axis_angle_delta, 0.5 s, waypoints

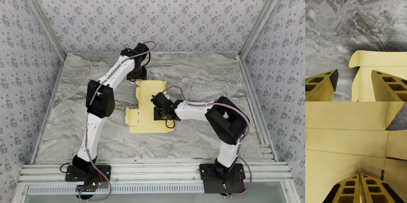R 295 -29 15, 41 21 -89, 10 -98 -19, 0. L 485 91 86, 29 1 -96, 0 -100 -1, 48. Camera -186 15 942, 52 -1 -86, -1 -100 0

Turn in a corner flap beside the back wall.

right position: -0.2 -0.1 -0.3; rotation: -0.55 0.82 0.15 0.8
left position: 0.3 0.1 -2.8; rotation: -0.22 0.89 -0.39 0.2; gripper: 5.0
